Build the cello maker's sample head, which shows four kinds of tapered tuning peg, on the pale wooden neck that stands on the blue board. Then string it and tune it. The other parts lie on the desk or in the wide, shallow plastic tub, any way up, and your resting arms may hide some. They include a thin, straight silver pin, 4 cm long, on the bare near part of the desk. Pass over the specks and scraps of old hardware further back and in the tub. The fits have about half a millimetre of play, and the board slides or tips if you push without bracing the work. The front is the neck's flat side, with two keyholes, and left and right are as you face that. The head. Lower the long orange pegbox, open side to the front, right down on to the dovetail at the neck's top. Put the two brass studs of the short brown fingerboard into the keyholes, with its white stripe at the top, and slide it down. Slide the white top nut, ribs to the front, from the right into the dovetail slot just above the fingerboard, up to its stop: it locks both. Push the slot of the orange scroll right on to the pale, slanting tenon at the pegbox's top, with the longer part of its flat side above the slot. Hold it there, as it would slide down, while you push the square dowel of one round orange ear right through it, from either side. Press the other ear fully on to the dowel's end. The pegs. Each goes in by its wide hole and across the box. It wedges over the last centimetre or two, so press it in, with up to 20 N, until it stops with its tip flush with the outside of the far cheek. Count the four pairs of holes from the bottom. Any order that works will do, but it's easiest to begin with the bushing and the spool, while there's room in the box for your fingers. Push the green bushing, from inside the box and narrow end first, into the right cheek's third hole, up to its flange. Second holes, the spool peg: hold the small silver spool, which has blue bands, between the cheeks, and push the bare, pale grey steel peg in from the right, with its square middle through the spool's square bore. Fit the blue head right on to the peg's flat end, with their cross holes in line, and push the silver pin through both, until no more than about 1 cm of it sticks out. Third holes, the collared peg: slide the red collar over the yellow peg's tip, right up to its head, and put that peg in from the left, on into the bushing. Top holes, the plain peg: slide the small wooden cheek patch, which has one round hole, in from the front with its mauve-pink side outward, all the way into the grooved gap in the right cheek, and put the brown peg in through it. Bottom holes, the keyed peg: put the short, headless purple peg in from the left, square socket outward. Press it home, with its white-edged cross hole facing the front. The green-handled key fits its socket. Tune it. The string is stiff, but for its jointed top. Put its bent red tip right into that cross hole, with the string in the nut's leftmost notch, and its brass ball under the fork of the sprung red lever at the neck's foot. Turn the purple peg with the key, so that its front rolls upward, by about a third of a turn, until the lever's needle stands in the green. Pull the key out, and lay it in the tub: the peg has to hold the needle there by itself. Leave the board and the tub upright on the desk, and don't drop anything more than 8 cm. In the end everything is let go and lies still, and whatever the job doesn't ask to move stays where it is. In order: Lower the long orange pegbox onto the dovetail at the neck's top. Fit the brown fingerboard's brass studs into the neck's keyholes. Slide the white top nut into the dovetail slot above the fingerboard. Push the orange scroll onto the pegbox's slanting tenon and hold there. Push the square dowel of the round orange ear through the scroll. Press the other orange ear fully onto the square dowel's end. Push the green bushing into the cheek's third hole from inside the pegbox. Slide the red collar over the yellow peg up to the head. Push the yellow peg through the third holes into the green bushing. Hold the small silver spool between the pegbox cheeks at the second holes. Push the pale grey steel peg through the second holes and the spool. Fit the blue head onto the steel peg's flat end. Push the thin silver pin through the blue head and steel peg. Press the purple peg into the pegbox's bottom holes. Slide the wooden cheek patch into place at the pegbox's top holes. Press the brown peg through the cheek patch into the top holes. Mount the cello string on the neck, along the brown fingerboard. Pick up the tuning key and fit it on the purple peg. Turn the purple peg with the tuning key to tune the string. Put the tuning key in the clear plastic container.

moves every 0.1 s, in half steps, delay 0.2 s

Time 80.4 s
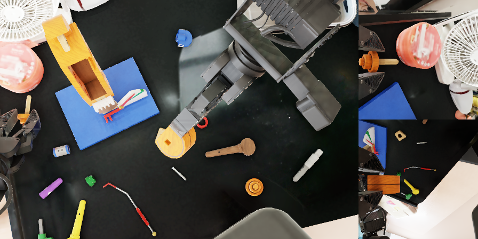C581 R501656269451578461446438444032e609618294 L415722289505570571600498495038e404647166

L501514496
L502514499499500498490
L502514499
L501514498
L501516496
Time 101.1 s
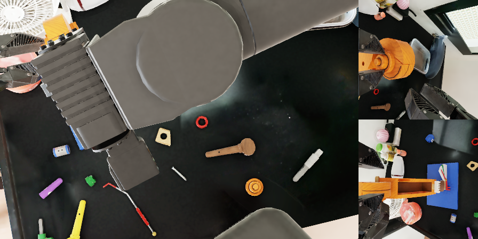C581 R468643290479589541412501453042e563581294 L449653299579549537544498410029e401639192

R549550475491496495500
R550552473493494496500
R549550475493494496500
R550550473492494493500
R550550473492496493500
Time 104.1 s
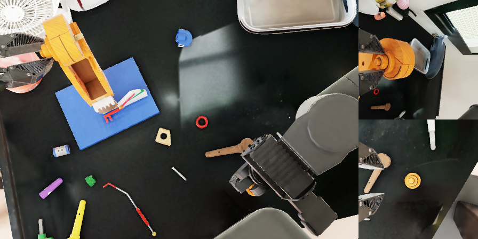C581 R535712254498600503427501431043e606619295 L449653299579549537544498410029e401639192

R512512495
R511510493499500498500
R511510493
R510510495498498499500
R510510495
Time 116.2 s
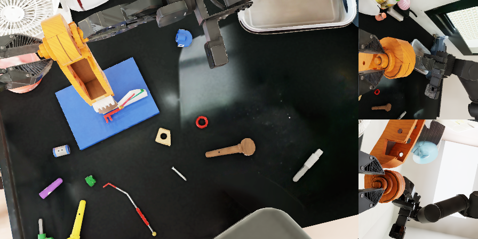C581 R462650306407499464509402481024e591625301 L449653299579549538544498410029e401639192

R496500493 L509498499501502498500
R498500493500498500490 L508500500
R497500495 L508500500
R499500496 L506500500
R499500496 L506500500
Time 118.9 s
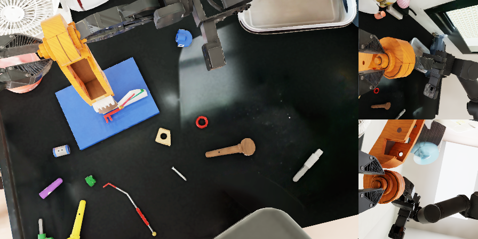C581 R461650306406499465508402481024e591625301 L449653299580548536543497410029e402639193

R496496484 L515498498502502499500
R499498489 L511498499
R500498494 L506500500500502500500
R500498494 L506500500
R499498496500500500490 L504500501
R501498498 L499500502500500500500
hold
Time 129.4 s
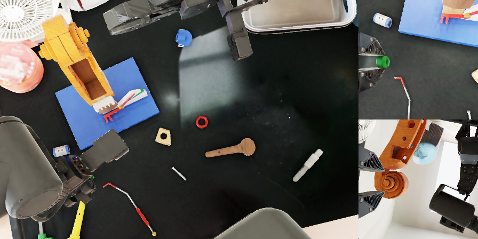C581 R472650309407499464508402482034e597623299 L450719254494599510561511421022e405615210

L517430547532508518490e520444525
L515432546532508520490
L516434545532508520490
L516434545532508520490
L516434543530508520490
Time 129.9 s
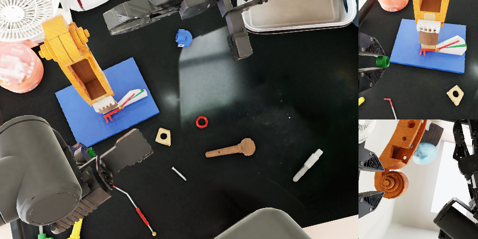C581 R472650309407499464508402482034e597623299 L454702266480591537551542425022e409604216

L516432545532508520490
L518432545532508520490
L519434541530508520490
L516434543532508520490
L516434543532508520490
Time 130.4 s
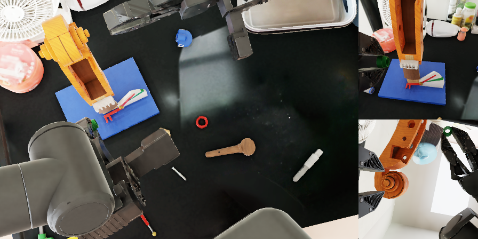C581 R472650309407499464508402482034e597623299 L458687277470574560539567437022e417595223

L517436541529508521490e559440526
L509458532519504514490e552442516
L495478522510502507490
L491492514
L494494513503500503490e521472500
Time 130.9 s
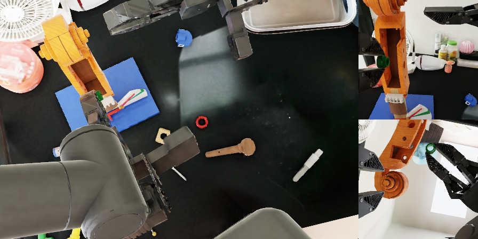C581 R472650309407499464508402482034e597623299 L462674286464554576525584452022e428585229

L495494515e527466500
L493490517505502506490
L495492511
L497496503
L498496501e509488499
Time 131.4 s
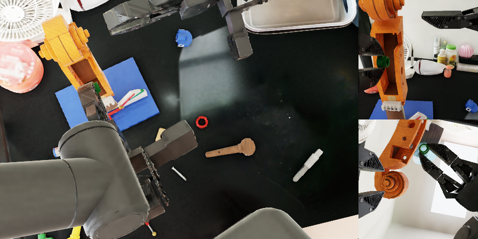C581 R472650309407499464508402482034e597623299 L461673289464551578523586454022e431581229

L498496501e509488499
L498496501
hold
hold
L494506513
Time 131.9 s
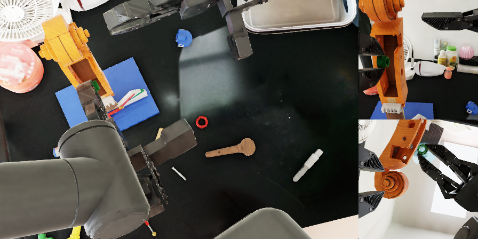C581 R472650309407499464508402482034e597623299 L460672290463550578522586455022e432581229

L489508524501498498490
L488508519
L489508515
L491508516
L491508516
L492506512
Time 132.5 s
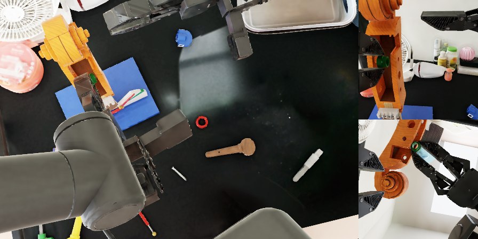C581 R472650309407499464508402482034e597623299 L459674294464550578523586455022e431582229

L493506510
L492506512
L492508512
L493506510
L496504505
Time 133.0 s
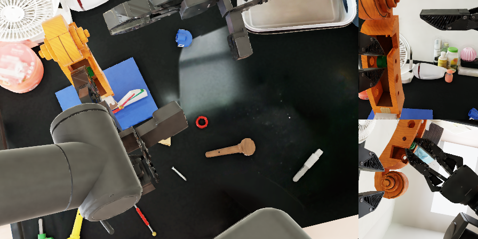C581 R472650309407499464508402482034e597623299 L457675297464550578523586455022e431583229

hold
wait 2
L499502502
L501504502
hold
hold
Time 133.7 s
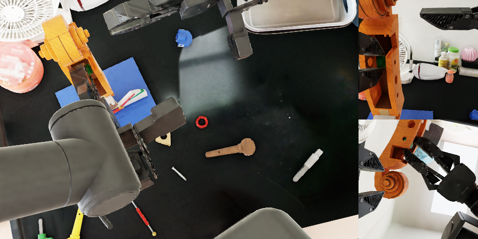C581 R472650309407499464508402482034e597623299 L456675299463550578523586455022e431583230

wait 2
L503498503
L507498504499502502490
L511498505
L511498505
L510498503
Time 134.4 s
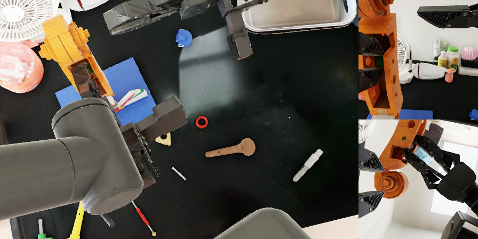C581 R472650309407499464508402482034e597623299 L457676299463550578522586455022e432583231

L508498502e497508503
L508498502e495508503
L508500502
L508500502
L508500502
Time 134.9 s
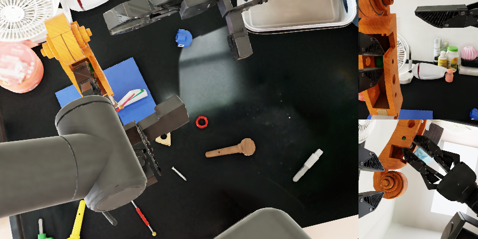C581 R472650309407499464508402482034e597623299 L457676299463550578522586455022e432584231

L506500502
L506500502
L506500502
L506500502
L506500502
L506500502
L506500502
L504498501
L502498501499502502490
hold
L504500499
L504500501
L504500501
L504500501e493510502
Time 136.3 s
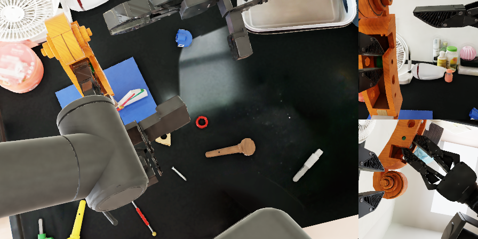C581 R472650309407499464508402482034e597623299 L458675300463550578521587454022e432584231

Le493512502
L502500501
L502500501
hold
hold
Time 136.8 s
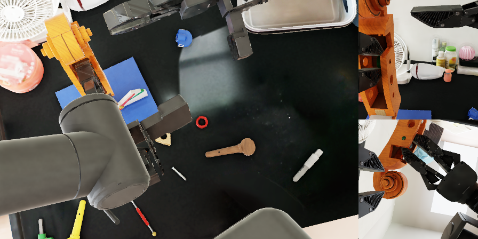C581 R472650309407499464508402482034e597623299 L459675300463550578521586454022e432585232

hold
hold
L502500501500500500514
L502500501500500500511
L502500501500500500509
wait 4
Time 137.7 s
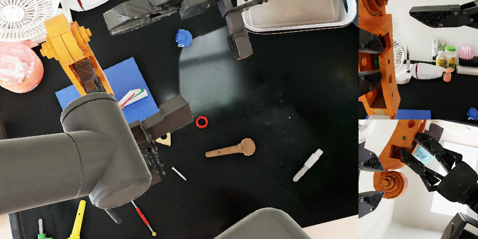C581 R472650309407499464508402482034e598623299 L459675300463550578521586454031e432585232

R513524491500506485509 L504492489
R526548485501510471509 L509486478
R534554479502512465507 L519476464
R534550479502512465500 L524468457
R530542478501510469500 L528462450
R525538480500508473500 L529460446
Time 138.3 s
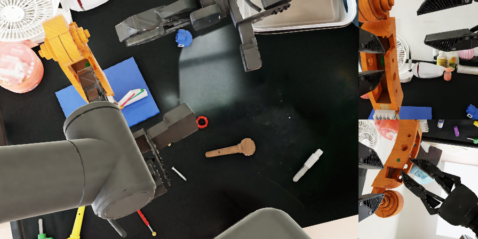C581 R477660307406519471486403481042e605622296 L461673295462551578521586454031e433582231

R520532483500506479500 L526464449e532444478
R524540482501508475500 L515478473e534450483
R531550480502510467500 L502488494
R533550475500510465500 L496498499
R532550476500510465500
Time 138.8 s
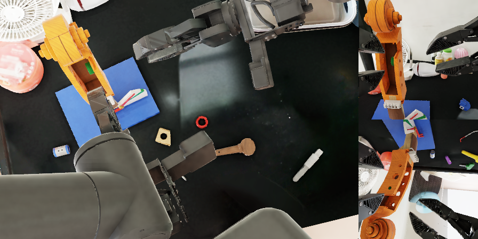C581 R485673303414547480456412482042e614620291 L467665285463550578521586454031e438572227

R530550476502510465500e519508487 Le518482495
R530550476502512465500e514510490 Le521478494
R530552471500512466500 L498496501
R532554472500510466500
R533554473500510465500
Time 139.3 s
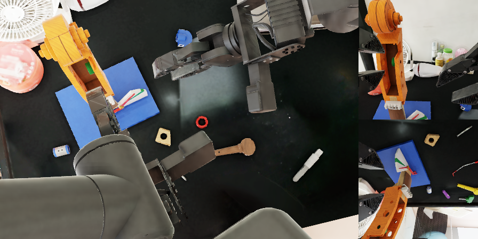C581 R493686299432573490428431488042e617620289 L466665285463550578521587454031e440570226

R532552472500510465500
R528552471500508466500
R528554471500510465500 Le513488498
R530554471500510465500 Le513488498
R529554467498508464500
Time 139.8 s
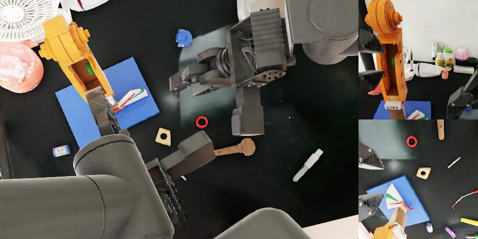C581 R502701295459591498409459497042e614621291 L467665284463551578521586454031e441569226

R529550473500508466500
R523542473500506473500e463526518
R519536479500506479500e469526513
R508522481497502489500
R507516485499502489500
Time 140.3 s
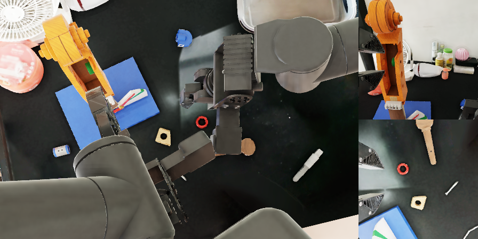C581 R509711291483599501402483504042e605623296 L466665285463550578521586454031e442568226

R509518490500504487500
R508518488499502489500
R507516490500502492500
R508514494500502492500
R507514492500500492500
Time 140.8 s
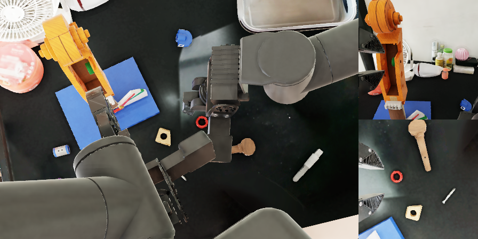C581 R511715288492600501401492507042e600626298 L466665285463550578521586454031e442568226

R506512494500502494500
R506512494500502494500
R504510495500502494500
R501506496
hold
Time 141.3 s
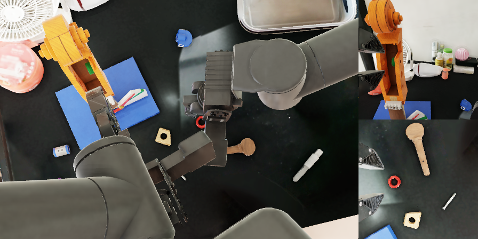C581 R513718287499600501400499509042e597627299 L466665285463550578521586454031e442568226

hold
hold
R501524490
R501542482498502499500
R504536480
R504530489
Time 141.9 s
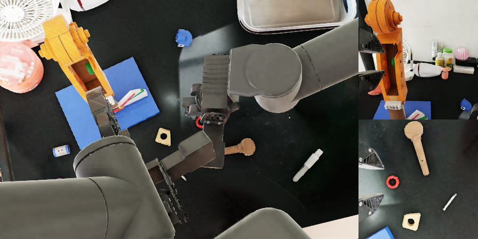C581 R513722286499600501400499509042e596628299 L466665285463550578521586454031e442568226

R500530494500502500500
R502526492
R500520494
R498518499
R500518500
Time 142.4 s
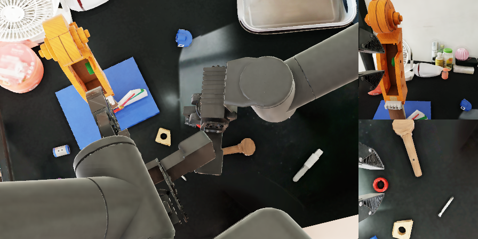C581 R514728284500600501401500511042e594632299 L466665285463550578521586454031e442568226

R501510498
R501510498
R498512499
R499514498
R499512498
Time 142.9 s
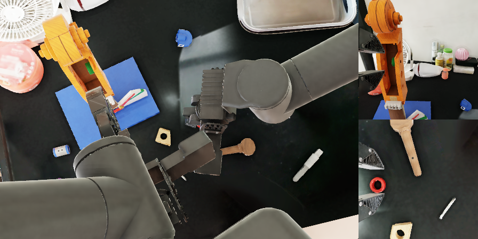C581 R514732284500600501401500511042e593633299 L466665285463550578521586454031e442568226

R499508498
R501504498500500500460
R499502498500500500460
R498500499500500500467
R498500499500500500474
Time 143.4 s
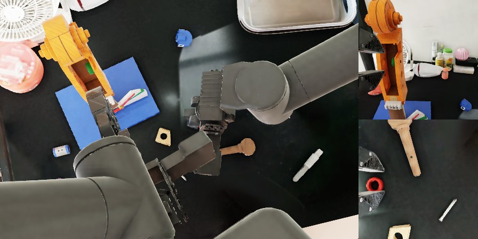C581 R514733284500600501401500511027e593634299 L466665285463550578521586454031e442568225

R498500499500500500474
R500500500500500500474
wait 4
R498480499498500501490 L491518476494492494515
R496460499497500503490 L483536453486484485515
R494460500 L482536455488484486512
R489458496495502509490 L482536455488484486505
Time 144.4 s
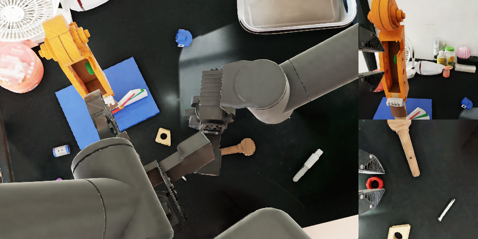C581 R514731284500600499401500511027e593633299 L465667282462554575525584453038e441569225

R485454493490504512490 L481542446484480483500
R485460500493502510490 L482534455488484486500
R482462499491504516490 L484534455488484486500
R477458493485506521490 L482542444484480483500e468510482
R484464497487504515490 L483536453486484485500e476506482
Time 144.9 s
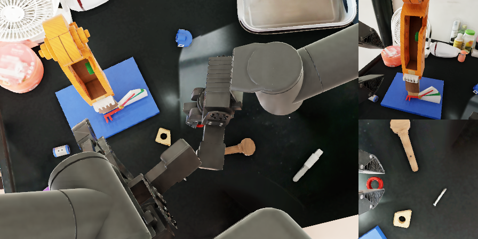C581 R511722282492599493401493514027e599630298 L461676270460566563543575449046e433572222

R484470497487504517490 L481534454488484486500
R480468496482508524490 L480536450486480483500
R485474500486508519490 L483534453486484485500
R487476500487508517490 L485534454488484486500
R483472495481506521490 L481540446486480483500
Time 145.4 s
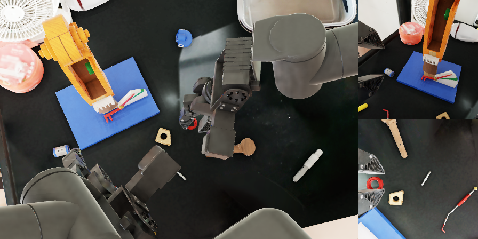C581 R506713281473594480405478521027e608628294 L456686257462580547562560449046e424576217

R490480499484506518490e529508482 L484536451486484485500
R491482501486508519490e527510481 L483534453486484485500
R487478494481508521490 L481540446484480483500
R492482500485506516490 L483534453488482486500
R491484501485506516490 L486534452487484488500
